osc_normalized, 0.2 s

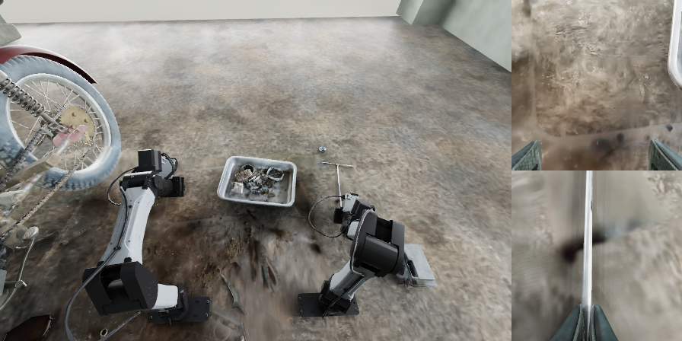R 356 -403 19, 74 -15 -65, -20 -98 0, 7. L 357 283 228, 52 -1 -85, -1 -100 1, 63. Camera -101 -7 892, 62 -2 -78, -3 -100 -1

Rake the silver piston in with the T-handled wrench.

[0.020, -0.001, 0.064, -0.020, -0.057, 0.001, 1.00, 0.000, 0.000, 0.000, 0.000, 0.000, 0.000, -0.28]
